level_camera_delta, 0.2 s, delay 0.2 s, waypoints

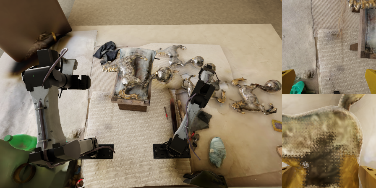R 492 976 529, 40 90 -14, -19 -6 -98, 85. L -312 573 364, 1 88 48, 100 0 -1, 94. Camera 1026, -1 88 47, 100 1 0

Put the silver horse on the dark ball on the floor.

R509469510506501494460 L500500500
